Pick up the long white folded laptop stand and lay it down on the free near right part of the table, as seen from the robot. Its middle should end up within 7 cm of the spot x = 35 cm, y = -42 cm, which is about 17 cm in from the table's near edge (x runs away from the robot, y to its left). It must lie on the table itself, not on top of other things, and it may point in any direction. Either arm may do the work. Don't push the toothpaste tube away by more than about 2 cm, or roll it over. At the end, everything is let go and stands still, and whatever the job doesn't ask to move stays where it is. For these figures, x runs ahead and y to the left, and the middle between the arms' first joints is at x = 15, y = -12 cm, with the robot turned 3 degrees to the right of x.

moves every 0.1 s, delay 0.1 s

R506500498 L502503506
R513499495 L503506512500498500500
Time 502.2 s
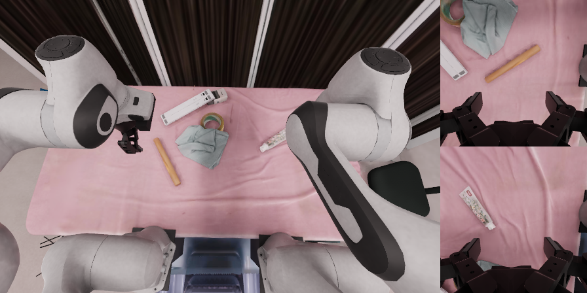C569 R564641307501600500498500400085e559557188 L441641312501600500497500400085e433557194

R526498490 L506513525500496499500
R539497485 L510519536499494499500
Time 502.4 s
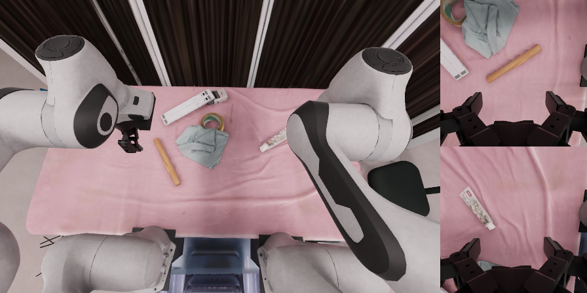C569 R565641307500600501498501400085e559557188 L441641313501600502497502400085e433557195

R543497481 L512522540499493498500
R546497476 L514525544498491498500
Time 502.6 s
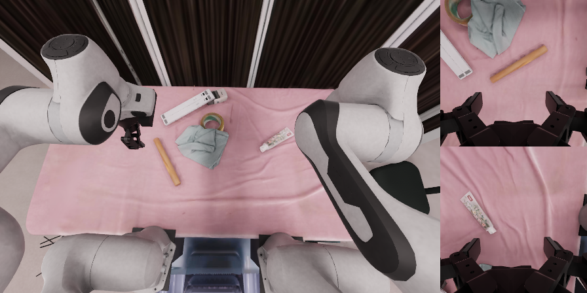C569 R570640306500600501497501400085e559557188 L442643317501600503500503400085e434555198

R545498473 L515526546498490497500
R545499471 L516526548498489497500
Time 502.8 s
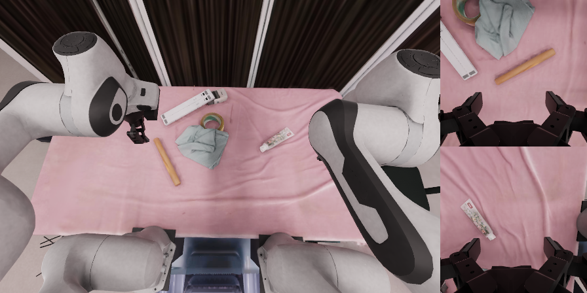C569 R577640305500600501497501400085e558558186 L443646323502600503503503400085e434552205

R535500475 L513521540498490497500
R534500473 L513521540498490497500
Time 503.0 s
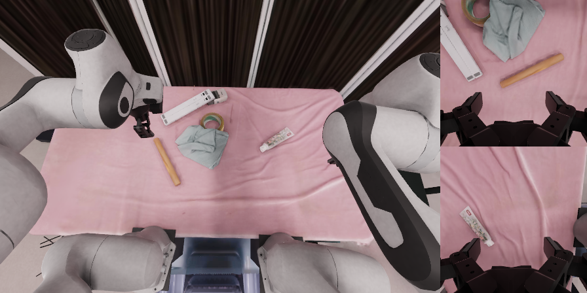C569 R584639302500600501497501400085e558558185 L445649329503600503508503400085e435550213

R534500471 L513522542498488497500
R539500468 L514524546499487497500
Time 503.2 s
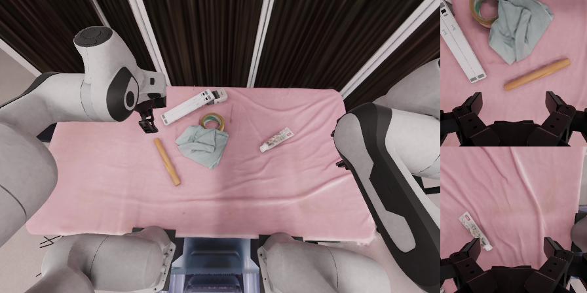C569 R589639300500600501497501400085e557559183 L446652334504600503513503401085e435549219

R531501472 L512521539499489497500
R531501470 L513523540498489497500
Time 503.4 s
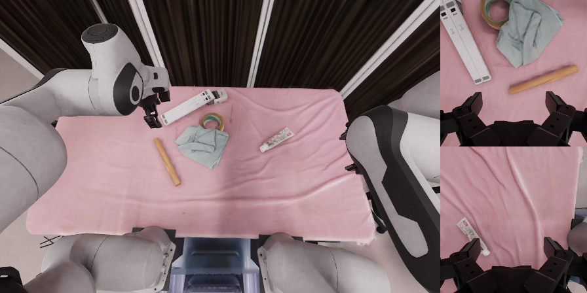C569 R595638296501600501497501400085e557560182 L447654339505600504518503402085e436549226

R532500469 L513525542499488497500
R536500466 L514527546499487497500
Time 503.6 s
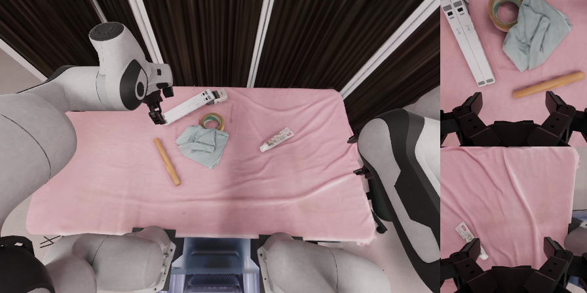C569 R600638294501600501497502400085e556561181 L449657344506600504523503403085e436549232

R529500470 L512524538499489497500
R528500469 L512526539499489497500
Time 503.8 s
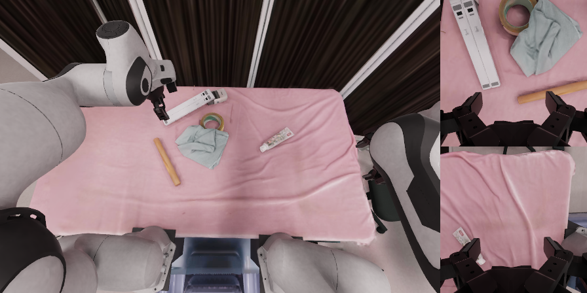C569 R605638290501600501497502400085e555561180 L450660350506600505528503404085e437549238

R528499467 L512528540499489497500
R532498464 L513530544499488496500
